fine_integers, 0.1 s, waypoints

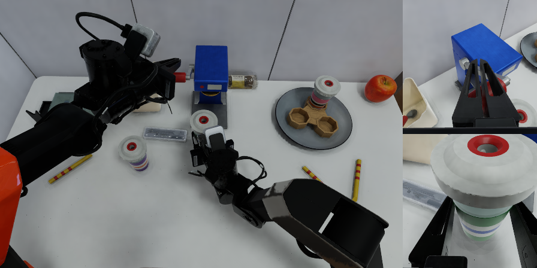R 397 5 79, 92 32 -22, 33 -94 0, 52. L 454 66 268, 79 -55 -26, -57 -82 0, 3. Camera 56 0 656, 50 2 -86, 3 -100 0
39725,505,7945,-22709,-3829,-18147,5177,45421,6602,26780,21393,-6643,16368,315

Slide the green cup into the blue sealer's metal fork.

41650,-654,7498,-23107,-3417,-18280,1134,45411,6606,26662,21431,-6541,16490,280
